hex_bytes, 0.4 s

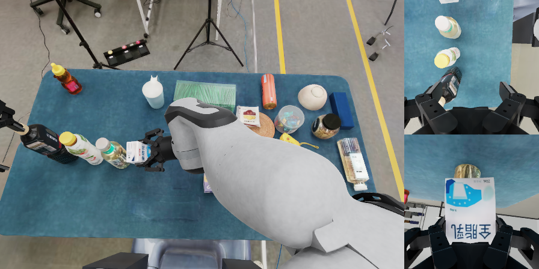R -197 693 209, -88 47 -1, 6 10 -99, 59. L -425 474 155, 0 100 -1, -7 -1 -100, 85. Camera 839, 1 93 37, 100 -1 0

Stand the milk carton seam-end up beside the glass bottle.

9C98258C387775A8E2C76800800800800800800013
